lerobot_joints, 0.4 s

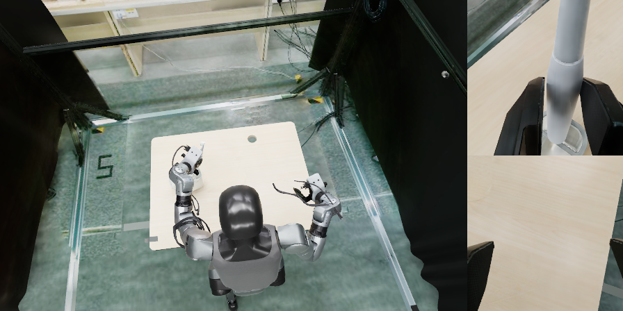R joints -7 -21 -41 -30 -15 52 80, 239 -273 211, 73 32 -60, 38 -92 -3, 82. L joints -49 29 2 -3 22 58 -63, 395 157 236, 67 -40 -63, -63 -75 -19, 23. Camera -140 30 1263, 46 -2 -89, -9 -100 -2
{"right_j1.pos": -6.8, "right_j2.pos": -20.9, "right_j3.pos": -41.1, "right_j4.pos": -30.0, "right_j5.pos": -15.2, "right_j6.pos": 52.0, "right_j7.pos": 80.0, "right_grip.pos": 100, "left_j1.pos": -49.0, "left_j2.pos": 29.3, "left_j3.pos": 2.0, "left_j4.pos": -3.2, "left_j5.pos": 22.3, "left_j6.pos": 58.2, "left_j7.pos": -62.5, "left_grip.pos": 28}

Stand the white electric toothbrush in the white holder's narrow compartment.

{"right_j1.pos": -6.8, "right_j2.pos": -20.9, "right_j3.pos": -41.1, "right_j4.pos": -30.0, "right_j5.pos": -15.2, "right_j6.pos": 52.0, "right_j7.pos": 80.0, "right_grip.pos": 100, "left_j1.pos": -48.0, "left_j2.pos": 27.1, "left_j3.pos": 1.5, "left_j4.pos": -1.7, "left_j5.pos": 22.4, "left_j6.pos": 56.1, "left_j7.pos": -60.0, "left_grip.pos": 11}
